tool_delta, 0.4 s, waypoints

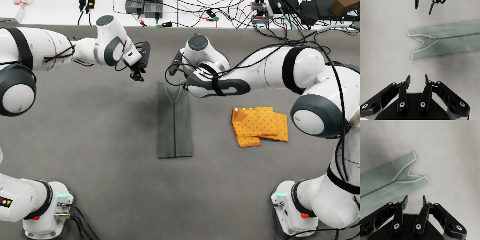R 76 926 583, -1 99 14, 43 -13 90, 49. L -165 930 631, 26 96 -3, -9 -1 -100, 49. Camera 1023, 3 92 39, 100 -3 0

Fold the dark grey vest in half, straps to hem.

R495552517520522461501 L550478542503503491501
